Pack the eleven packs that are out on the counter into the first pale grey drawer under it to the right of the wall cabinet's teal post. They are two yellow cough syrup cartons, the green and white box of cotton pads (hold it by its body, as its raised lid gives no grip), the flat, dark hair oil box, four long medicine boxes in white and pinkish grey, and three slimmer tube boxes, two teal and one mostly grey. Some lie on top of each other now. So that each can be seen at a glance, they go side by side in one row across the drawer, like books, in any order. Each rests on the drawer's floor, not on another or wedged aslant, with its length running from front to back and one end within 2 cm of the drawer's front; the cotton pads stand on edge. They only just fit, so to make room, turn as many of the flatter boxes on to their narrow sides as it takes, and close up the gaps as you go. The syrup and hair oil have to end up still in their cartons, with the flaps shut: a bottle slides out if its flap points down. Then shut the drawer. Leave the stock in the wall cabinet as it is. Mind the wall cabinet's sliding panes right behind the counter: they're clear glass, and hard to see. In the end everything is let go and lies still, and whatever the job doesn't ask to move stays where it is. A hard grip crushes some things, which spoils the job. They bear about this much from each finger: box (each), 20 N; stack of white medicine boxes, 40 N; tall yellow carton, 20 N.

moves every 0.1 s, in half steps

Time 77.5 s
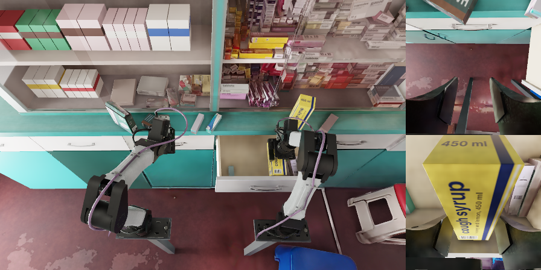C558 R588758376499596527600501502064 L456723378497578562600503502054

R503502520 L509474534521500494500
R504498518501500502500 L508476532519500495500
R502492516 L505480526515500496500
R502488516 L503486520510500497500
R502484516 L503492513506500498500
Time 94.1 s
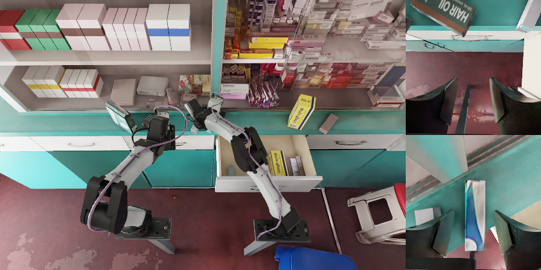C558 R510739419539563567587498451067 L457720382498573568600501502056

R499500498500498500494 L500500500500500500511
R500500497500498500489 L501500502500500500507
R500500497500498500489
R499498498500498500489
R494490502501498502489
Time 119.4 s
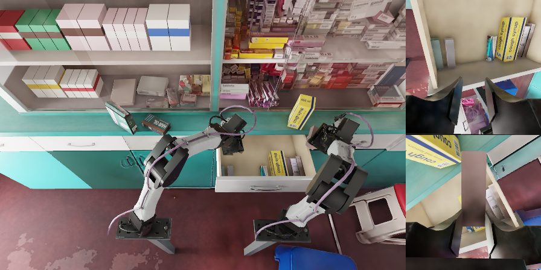C558 R619723380511573568584530454035 L536734377534588534593463504037

R398470481517474522500 L550406522501500456500
R392474489516474523500 L558398528502500455500
R382474496517474525500 L563392532503500452500
R380472500517474525500 L564392533504500453500
R382470502518476526500 L570408534502502455500
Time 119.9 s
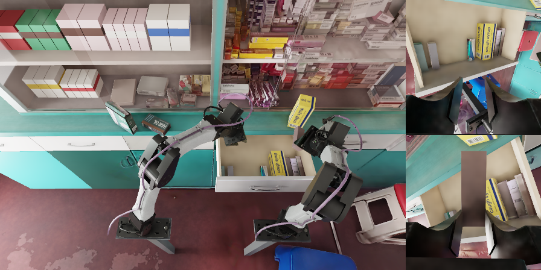C558 R601722378490569572584544469035 L540717382549579536584446505037

R384466505518476526500 L577420536502502458500
R391464510520476525500 L579436535502502460500
R392462512523476525500 L576470532498504468500
R395462512524478524500 L571510528495504478500
R399460511524480524500 L567540526492504483500
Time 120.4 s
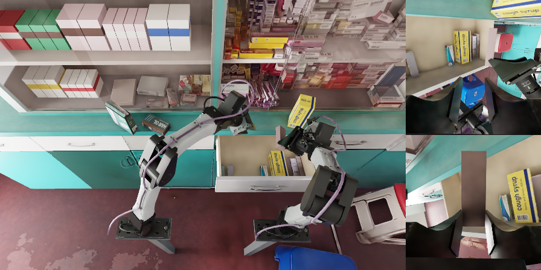C558 R583722378470564571580558481035 L548703388560570539575434502037

R425460511524484517500 L556552519490504487500
R436458512524486517500 L551546513491504489500
R442460510522488515500 L550532512494504487500
R439462507521488514500 L550526512497504487500
R444464506520488512500 L547530508496506488500
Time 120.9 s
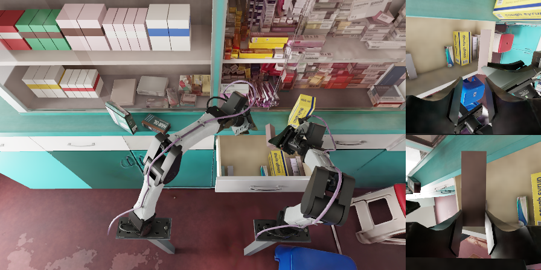C558 R574721379461558571575565489035 L550706389560570538575434504037

R452462504519490511500 L547534508496506488500
R458462505517490509500 L546536507494506489500
R461464503517490509500 L546536507494506489500
R460468501517490509500 L546534507496506488500
R460470501517490509500 L544534504494506489500
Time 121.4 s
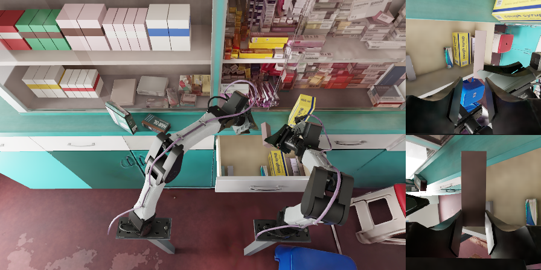C558 R569720380456555572573568493035 L551706390560570538575434503037

R462470500516492508500 L544536504494506489500
R469470499515492506500 L544536504494506489500
R474470500514494504500 L542536502494506489500
R479472499514494504500 L542534502494506489500
R479472499514494504500 L542532502494506489500
